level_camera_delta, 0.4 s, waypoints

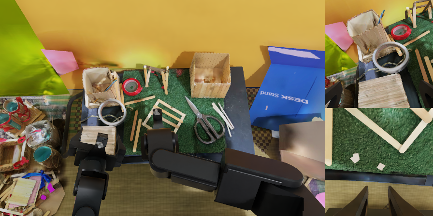R 5 791 241, 1 99 14, 100 -2 8, 26. L -167 728 268, -3 36 93, 95 31 -9, 99. Camera 846, 1 90 44, 100 -2 0

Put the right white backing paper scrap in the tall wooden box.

R502526506502499498499 L500500500
